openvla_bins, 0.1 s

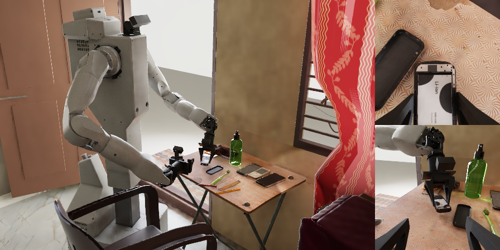R -2 173 1750, 47 -32 83, 88 16 -44, 62. L 101 199 1943, -17 95 -25, -97 -11 22, 45. Camera 889, 0 -94 -34

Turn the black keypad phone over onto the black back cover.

130 125 131 133 128 126 175 125 119 124 116 129 133 98
